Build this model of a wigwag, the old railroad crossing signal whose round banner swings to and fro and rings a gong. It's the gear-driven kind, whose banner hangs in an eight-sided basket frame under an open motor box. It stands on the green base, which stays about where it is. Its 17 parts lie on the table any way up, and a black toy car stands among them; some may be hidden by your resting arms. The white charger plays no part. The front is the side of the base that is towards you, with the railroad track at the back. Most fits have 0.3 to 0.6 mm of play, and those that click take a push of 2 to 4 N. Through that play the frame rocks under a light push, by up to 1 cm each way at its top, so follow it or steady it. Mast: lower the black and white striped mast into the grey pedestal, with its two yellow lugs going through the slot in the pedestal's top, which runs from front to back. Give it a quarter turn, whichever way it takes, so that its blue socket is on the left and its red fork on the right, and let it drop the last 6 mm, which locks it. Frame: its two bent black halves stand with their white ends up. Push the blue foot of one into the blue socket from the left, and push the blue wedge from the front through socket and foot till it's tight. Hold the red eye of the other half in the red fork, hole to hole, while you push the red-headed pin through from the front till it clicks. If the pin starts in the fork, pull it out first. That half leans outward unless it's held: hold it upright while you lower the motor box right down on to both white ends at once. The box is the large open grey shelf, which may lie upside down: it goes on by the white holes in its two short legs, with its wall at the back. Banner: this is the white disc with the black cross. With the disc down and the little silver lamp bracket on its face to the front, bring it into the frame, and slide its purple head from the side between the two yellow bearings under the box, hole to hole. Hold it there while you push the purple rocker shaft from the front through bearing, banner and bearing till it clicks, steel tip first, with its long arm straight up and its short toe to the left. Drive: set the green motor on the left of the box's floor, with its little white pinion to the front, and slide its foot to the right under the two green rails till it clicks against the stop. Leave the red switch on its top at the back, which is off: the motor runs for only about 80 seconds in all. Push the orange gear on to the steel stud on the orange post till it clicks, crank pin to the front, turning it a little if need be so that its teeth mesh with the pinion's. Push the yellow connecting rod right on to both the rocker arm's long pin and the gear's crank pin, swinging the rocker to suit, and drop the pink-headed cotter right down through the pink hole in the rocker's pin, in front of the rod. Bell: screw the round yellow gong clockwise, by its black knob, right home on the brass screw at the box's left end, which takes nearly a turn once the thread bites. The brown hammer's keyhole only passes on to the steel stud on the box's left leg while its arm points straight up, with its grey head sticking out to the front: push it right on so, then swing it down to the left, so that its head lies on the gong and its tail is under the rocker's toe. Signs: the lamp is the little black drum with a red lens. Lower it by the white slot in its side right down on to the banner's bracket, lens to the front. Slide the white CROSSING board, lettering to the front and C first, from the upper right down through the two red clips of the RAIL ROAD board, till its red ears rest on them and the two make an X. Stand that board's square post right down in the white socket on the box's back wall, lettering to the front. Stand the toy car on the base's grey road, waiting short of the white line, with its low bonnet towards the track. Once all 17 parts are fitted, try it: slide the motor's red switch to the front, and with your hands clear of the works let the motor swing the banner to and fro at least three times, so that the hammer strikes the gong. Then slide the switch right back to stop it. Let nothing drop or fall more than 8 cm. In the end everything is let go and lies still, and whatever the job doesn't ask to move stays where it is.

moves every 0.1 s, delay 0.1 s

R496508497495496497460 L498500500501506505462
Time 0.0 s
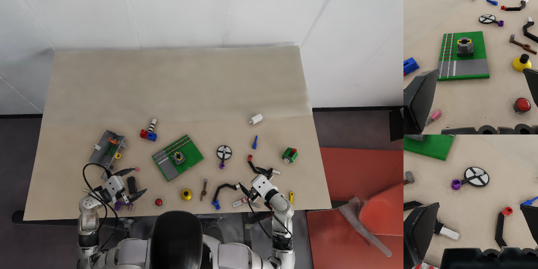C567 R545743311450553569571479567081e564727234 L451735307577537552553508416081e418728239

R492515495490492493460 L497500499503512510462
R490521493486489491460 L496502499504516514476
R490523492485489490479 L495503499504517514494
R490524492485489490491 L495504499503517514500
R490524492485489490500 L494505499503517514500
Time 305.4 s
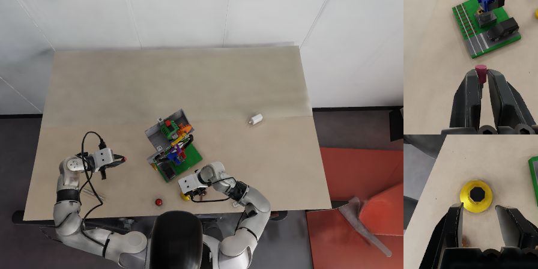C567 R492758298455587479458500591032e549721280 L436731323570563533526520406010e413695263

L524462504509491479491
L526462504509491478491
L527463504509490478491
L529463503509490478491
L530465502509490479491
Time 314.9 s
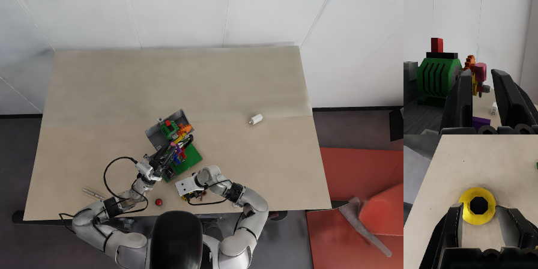C567 R489764296455587479459500591032e548722280 L482701327558465574577495437019e416712269

R499504498
R500504499
R500503499
R500502499
R500502498
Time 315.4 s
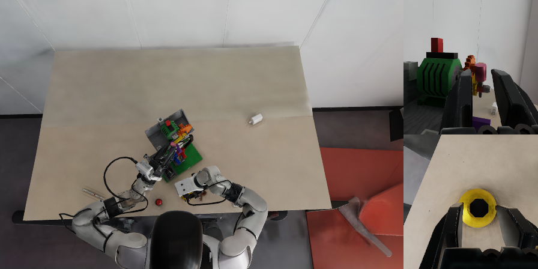C567 R489764296455587479459500591032e547723280 L482701327558465574577495437019e416712269

R501502499
hold
hold
R500501499500500500468
R500501499500500500468
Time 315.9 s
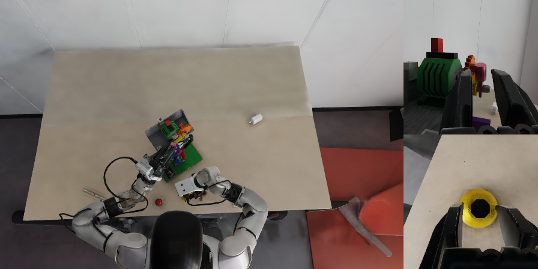C567 R489765296455587479459501591025e547723280 L482701327558465574577495437019e416712269

R500500500500500500483
R500500500500500500484
R500500500500500500484
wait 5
R500490500501500500490 L494494493500500500540
R501481501503499500490 L487487486500500500540
R501476503507496500490 L479483478500501500540
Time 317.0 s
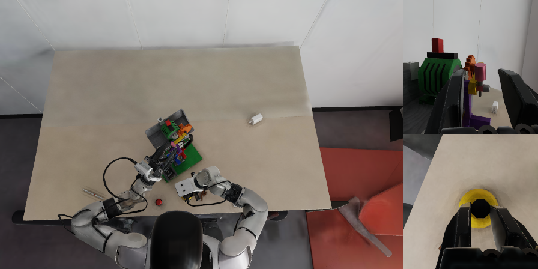C567 R489764296455587480459500591017e548722280 L481701326558466574578496437041e415710267

R500476504509493501490 L475483475499502499528
R500482505511491501490 L472490474498504500515
R500485506514490501490 L470495475498506501505
R500489506512491501490 L474499481498505500500
R500490506512491501490 L471505484498505501500
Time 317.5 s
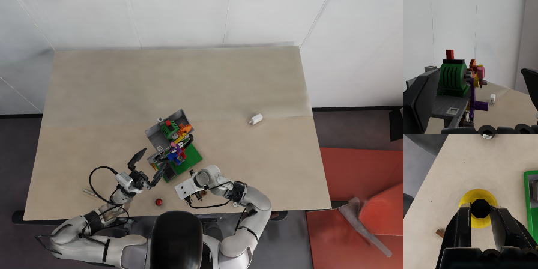C567 R490757297457589487449488585017e549718281 L469697315563470572575498434078e411693255

R499492506513491501490 L467511484497505503500
R500492506513491500490 L464514486497504505500
R499491505514490500490 L463517488496504506500
R499490506515489500490 L461521490495505507500
R499491505513491500490 L464520493495503507500
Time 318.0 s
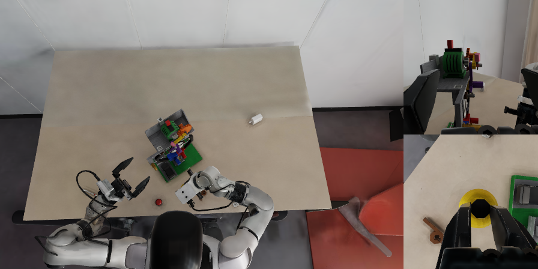C567 R490754299458591498437472572017e551716281 L456702307574476563564501424078e413684251

R498490505514490500490 L464522496495504508500
R497489505516489500490 L465526497494506510500
R496487505518487500490 L471525499492503507500
R496487505519487500490 L479529498488497504500
R496487505519487499490 L487523498489495501500
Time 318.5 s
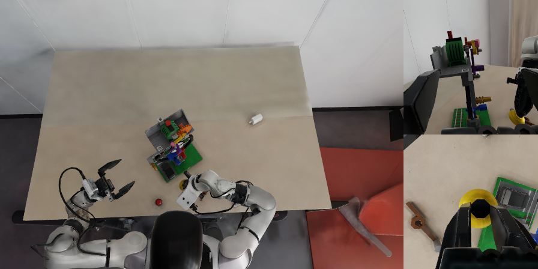C567 R489750300458590510427460555017e552713282 L447705306582482554556508417078e412686248

R496487504519487499490 L492510499495497501500
R494486504520486499490 L494506500497498501500
R494486504520487499490 L494505500498498501500
R494485503520487499490 L495503501
R494486503519488499490 L496501501
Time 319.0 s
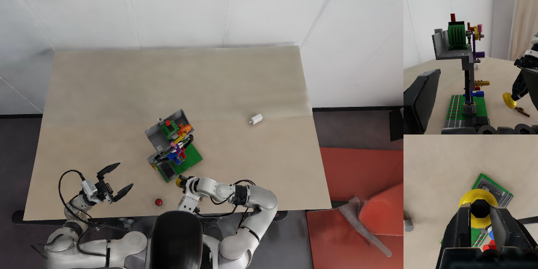C567 R487745302456585527417450523017e552710283 L445709306581487557558503418078e412687248

R493486502519488498490 L498500501
R492485502520488498490
R491485502520488498490
R491485501520488498490
R490485501520489498490
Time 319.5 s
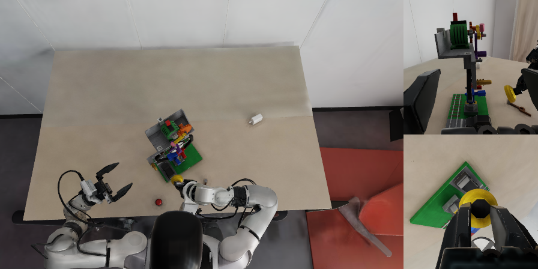C567 R483739302452577541413451492017e551707284 L445709306581487558558503419078e412687248

R490485500520489498490
R490485500520489498490
R490484500520490498490
R488484500521490499490e491502505 Le500503495
R488484500521490499490e490503505 Le500503495
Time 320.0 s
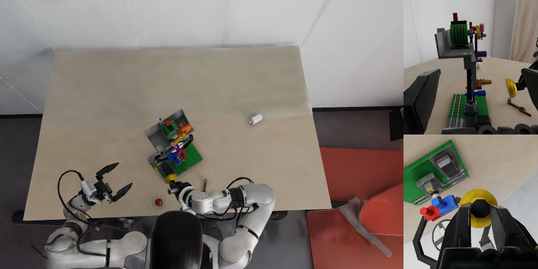C567 R479733302447567552415459466017e549705286 L445709306581486558558503419078e412687248

R487484503519492499490 L500504498
R487484507517494499490 L500508497496500501500
R490489507512496500490 L500503499
R493495509507499499490 L501498500
R493496509505500500490 L501498500
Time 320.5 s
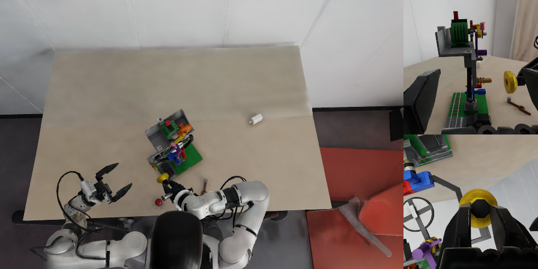C567 R474728302441555559420471448017e545705288 L444709306581488558559502419078e412687247

R493496510504500500490
R494497510503500500490
R494497510503500500490
R493496509503500500490
R495496508503500501490
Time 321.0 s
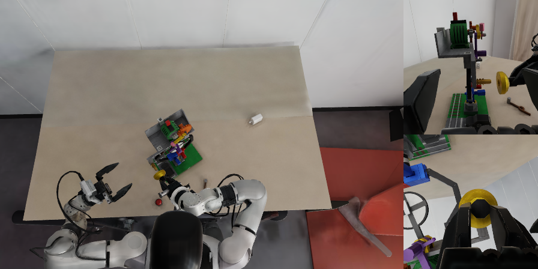C567 R471728305441554560421473445017e543704289 L444709306581488558558503419078e412687247

R497497506e498503500
R499497505
R500496504
R500495504
R500496504
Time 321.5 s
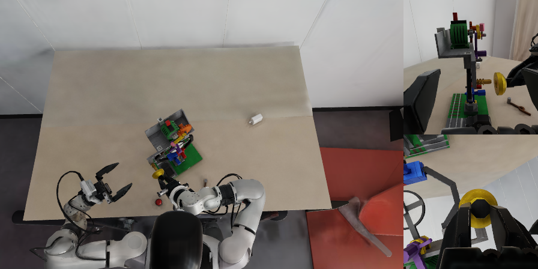C567 R470728306440553560421474444017e542705289 L444709306581488558558503419078e412687247

R500497503
R500498503
hold
hold
hold
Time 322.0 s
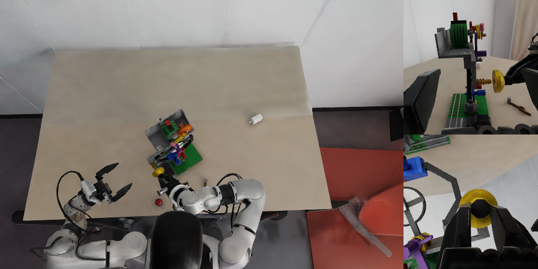C567 R470727307440552561421474445017e542705289 L444709306581488558558503419078e412687247

hold
hold
R499500501
R499500502
R498500502501500499490
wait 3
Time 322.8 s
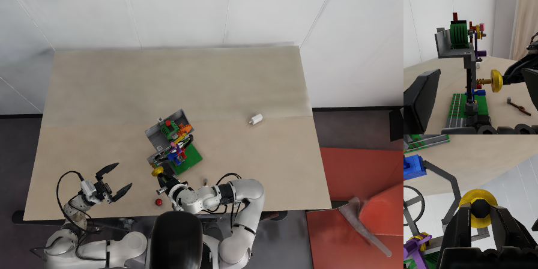C567 R470727308441552562421474445017e541704289 L444709306581488558558503419078e412687247

hold
hold
hold
R500501501
R499501501
R498500501
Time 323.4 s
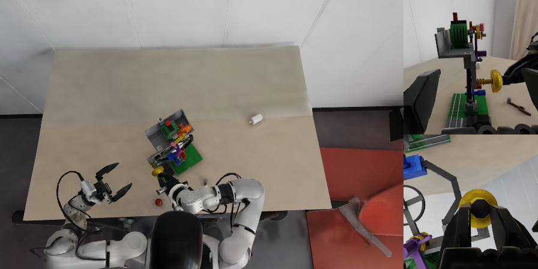C567 R470727308441552562420475445017e541704289 L444709306581488558558503419078e412687247

R498500501
R498500502
R499500502
R498500502
hold
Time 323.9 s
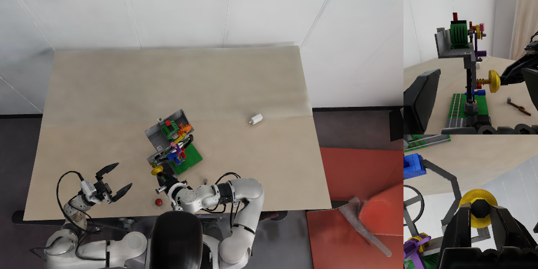C567 R469727309441552562420475445017e541704290 L444709306581488558558503419078e412687247

R499500502
R499499501
R498499502
R498500502
R498500502
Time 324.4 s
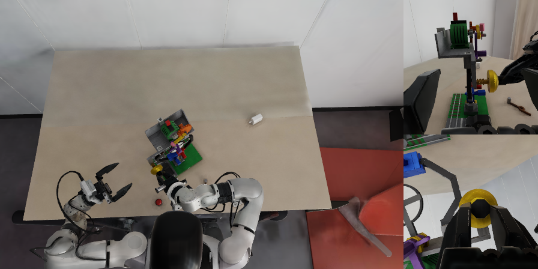C567 R468727310441552562420475445017e540704290 L444709306581488558558503419078e412687247

R497500503
R497500503
R497500503
R498500503
R498500503
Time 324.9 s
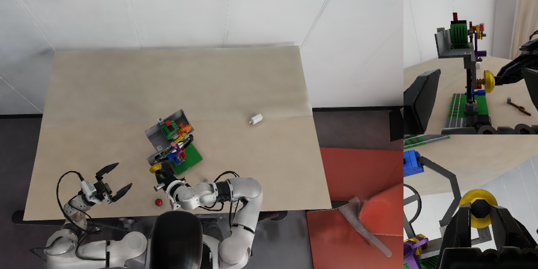C567 R467727311441552562420475445017e539704290 L444709306581488558558503419078e412687247

R498500502
R498500502
R497500503
R497500503
R498499503
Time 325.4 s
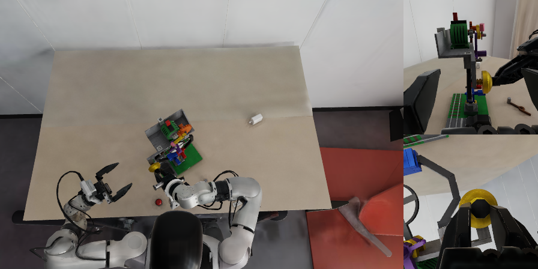C567 R466727312441552562421475445017e539704290 L444709306581488558558503419078e412687247

R499498504
R499498504
R499498504
R499498503
R500498503
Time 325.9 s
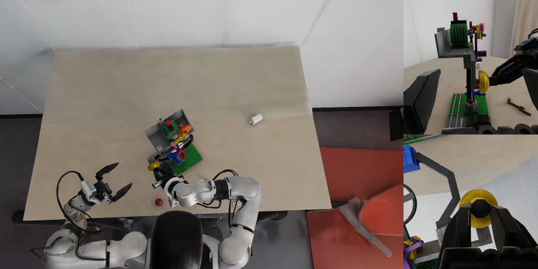C567 R466727313440552561421476444017e538703290 L444709306581488558558503419078e412687247

R500498502
R501498502
R501498502
R501498502
R501498502
R501498502
R501498502
R500498502
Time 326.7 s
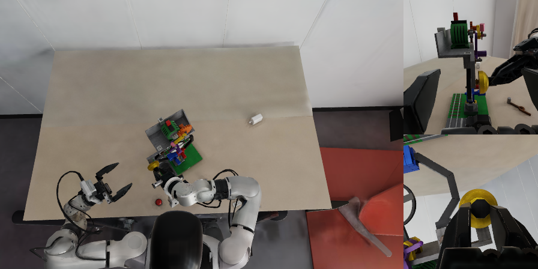C567 R466727313440552561421475444017e538703290 L444709306581488558558503419078e412687247

R500500500
hold
hold
hold
hold
R499501500496501505490
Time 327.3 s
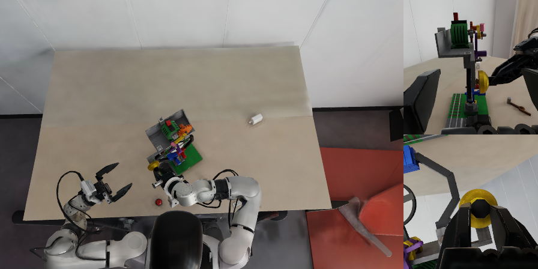C567 R466727313440552561421475444017e539704290 L444709306581488558558503419078e412687247

R499501501493503511490
R499501500489503516490
R500501500488502517490
R500500500487500518490
R500501499486500518490
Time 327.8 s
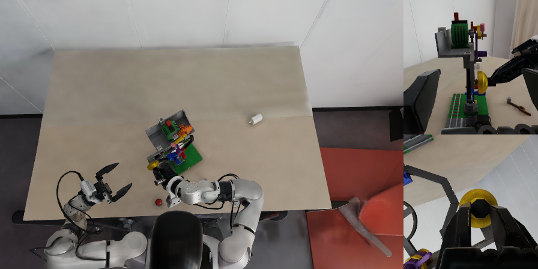C567 R465727313432547557427453451017e542709288 L444709306581488558558503419078e412687247

R500501499485500518490
R500501499485500518490
R500501499485500518490
R500501499485500518490
R500501499485500518490
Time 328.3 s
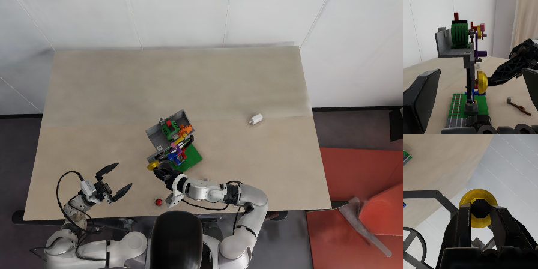C567 R464728313421536549444426464017e546716284 L444709306581488558558503419078e412687247

R499501499485500519490
R499501499484500519490
R499500499484500519490
R499500498484500519490
R499500498484500519490
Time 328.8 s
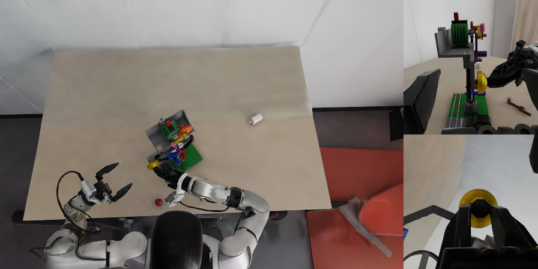C567 R464728312412519543471406483017e548724279 L444709306581488558558503419078e412687247

R499500498484500519490
R499500499484500519490
R500500499484500519490
R500500499484500519490
R500500499484500519490
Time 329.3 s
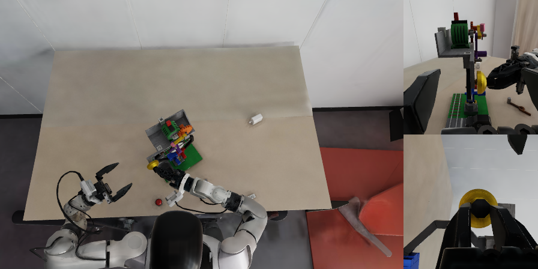C567 R463727312409502542499400503017e547730274 L444709306581488558558503419078e412687247

R499500499484500520490
R499499499484500520490e491516487
R500499499484500520490
R500499499484500520490
R500498499484500520490
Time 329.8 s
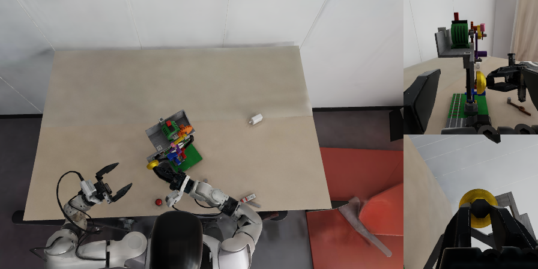C567 R462727312412485544527407523017e544736269 L444709306581488558558503419078e412687247

R500498499483500521490
R500498499483500521490
R501498499484500521490
R501498499484500521490
R501498499489500515490
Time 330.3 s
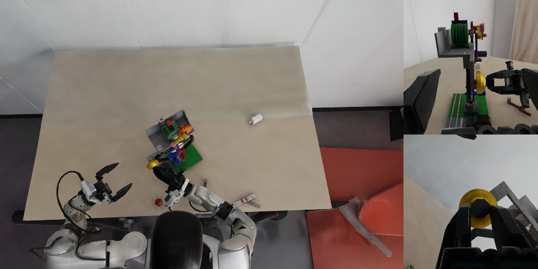C567 R462726312418471549550422538017e540740266 L444709306581488558558503419078e412687247

R501498499493500509490
R500498498496500504490
R500498498497500504490
R500498498497500504490
R500499499497500504490
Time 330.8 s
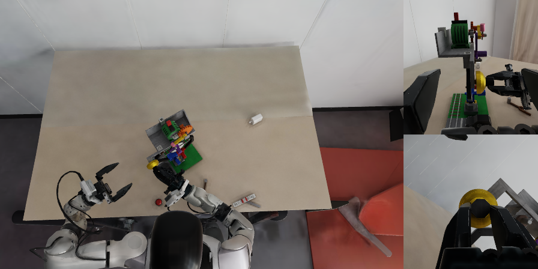C567 R462726312420468551556428542017e538741265 L444709306581488558558503419078e412687247

R500499499498500503490
R500499499
hold
hold
R500499499500499500514
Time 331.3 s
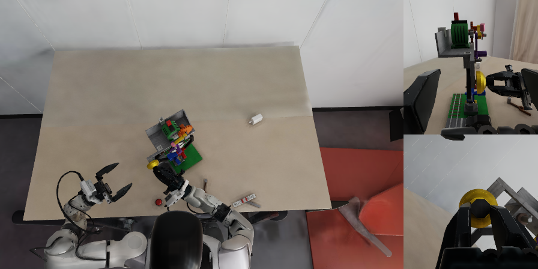C567 R462726312421467552557431543017e538741265 L444709306581488558558503419078e412687247

R500499499500499500513
R499499498500499500510
R497498495
R497498495
R498499496
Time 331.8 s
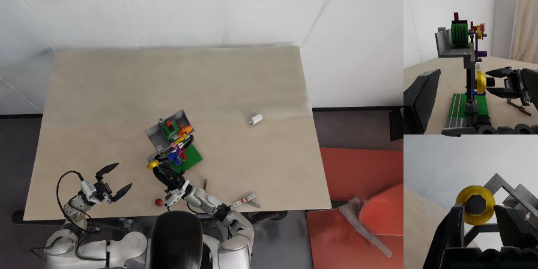C567 R463726313422467553558431543028e538741265 L444709306581488558558503419078e412687247

R498501498506499493500
R498502499510499486500
R499502500513499482500
R499502501513500481500
R499501501514500482500
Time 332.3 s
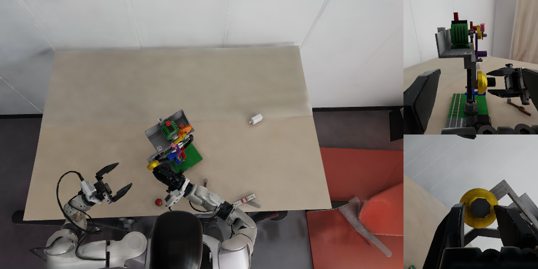C567 R462726312416474548545419537028e541739267 L444709306581488558558503419078e412687247

R500500501514500481500
R500501501514500481500
R500501501513500482500
R500501501513500482500
R501501502514500481500
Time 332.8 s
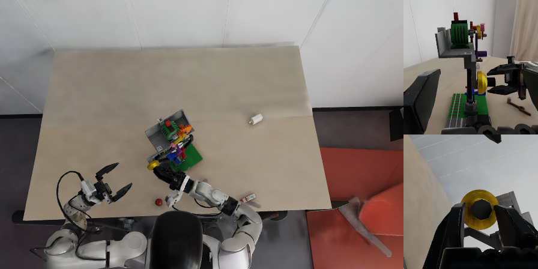C567 R462727312410492542517403518028e545734271 L444709306581488558558503419078e412687247

R501500502514500481500
R501500503514500482500
R501500503514501482500
R502501504514501482500
R502500504514501482500
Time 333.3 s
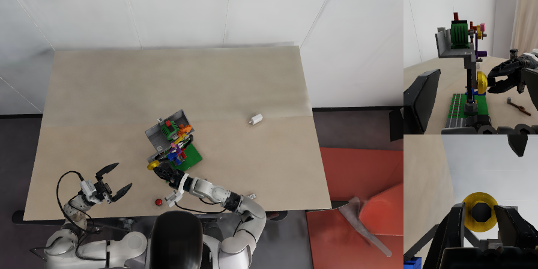C567 R462728312409510540488401498028e547728276 L444709306581488558558503419078e412687247

R503500505514501482500
R503500505514501482500
R503500505514501482500
R503500505514501482500
R503499506515502482500
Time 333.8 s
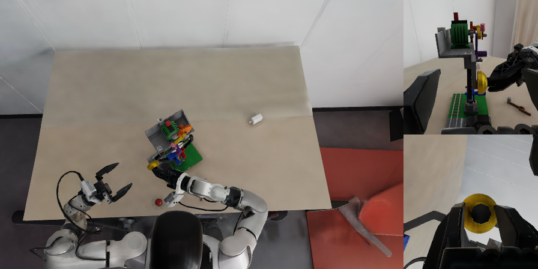C567 R463728312413525542464409480028e547722280 L444709306581488558558503419078e412687247

R503499506515502482500
R503499506515502482500
R503499507514502482500
R503499506514501482500
R503498506514501482500
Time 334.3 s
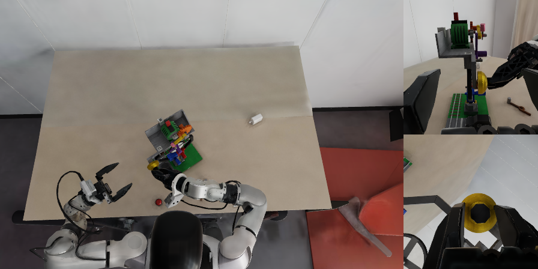C567 R464728312422540548441428463028e545716285 L444709306581488558558503419078e412687247

R503498506515501482500
R502498506515501482500
R502498507515502483500
R502497507515502483500
R503497507515502483500
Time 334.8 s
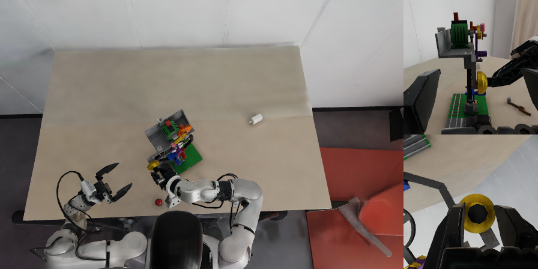C567 R464728312435551556424460449028e539708289 L444709306581488558558503419078e412687247

R503496508515502482500
R503497508514502482500
R503497509514502483500e483488504
R503498508514502483500e483489503
R503496508510502489500
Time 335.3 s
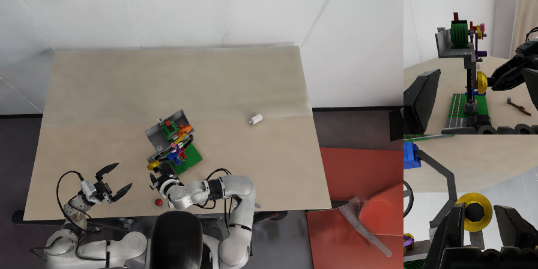C567 R464728312447555565419490442028e533702292 L444709306581488558558503419078e412687247

R502495509506503496500
R502495508502503500500
R501495508502503501500
R501494508502503501500
R501494508502503501500
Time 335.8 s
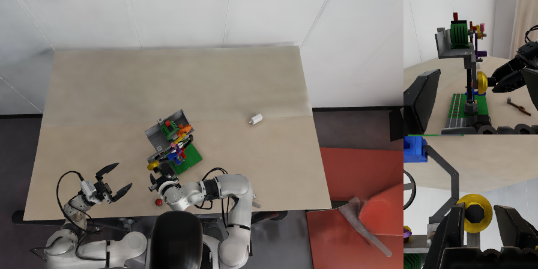C567 R465728313452556568419500442028e531700292 L444709306581488558558503419078e412687247

R501495506
R500496504
R500496502
R500498502
hold
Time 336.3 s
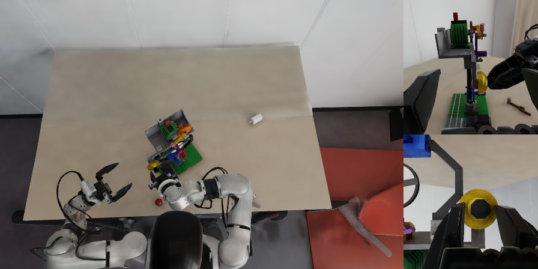C567 R465727314452554569418500443028e531700292 L444709306581488558558503419078e412687247

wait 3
R501500499500499501500
hold
R502500498501499501500
R502501497501498501500
R502501497
